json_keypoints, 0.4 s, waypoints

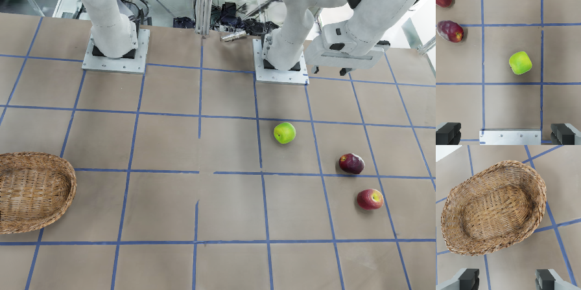R 513 -650 221, 24 28 -93, -21 -92 -33, 49. L 320 380 320, -4 1 -100, -1 -100 -1, 78. Camera 809 -25 847, -40 11 -91, 0 99 12
{"right": {"points": [483.9, -683.3, 333.1, 520.3, -618.7, 232.7, 505.6, -681.8, 210.2]}, "left": {"points": [324.8, 378.6, 439.4, 319.8, 330.7, 319.2, 320.5, 428.3, 319.9]}}

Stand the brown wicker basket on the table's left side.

{"right": {"points": [529.6, -730.8, 284.5, 567.9, -660.5, 188.8, 553.4, -722.0, 162.4]}, "left": {"points": [324.8, 378.6, 439.4, 319.8, 330.5, 319.1, 320.5, 428.5, 319.9]}}
